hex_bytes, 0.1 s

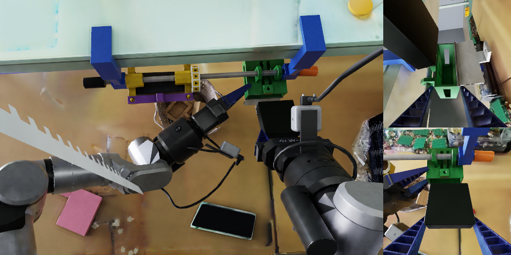R 189 590 137, -4 73 68, 100 0 5, 77. L 126 631 246, 82 -6 57, 0 99 11, 49. Camera 924, 0 97 24, 100 0 0

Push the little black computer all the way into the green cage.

800800800800800800A7E7FA7FE80680080080086E
